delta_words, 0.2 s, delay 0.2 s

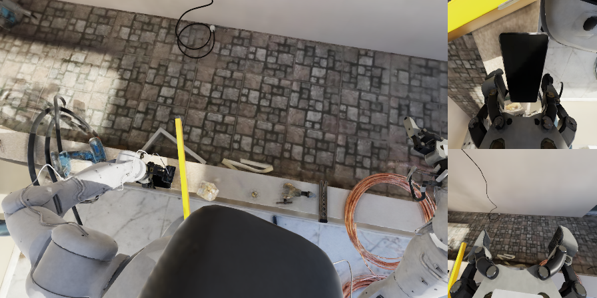R 479 566 218, 9 24 97, 100 2 -9, 120. L -301 1156 170, 18 98 -2, -17 1 -99, 72. Camera 1214, 0 97 25, 100 0 0

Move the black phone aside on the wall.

L left 3 down 45 near 1 tipaway 0 close 35
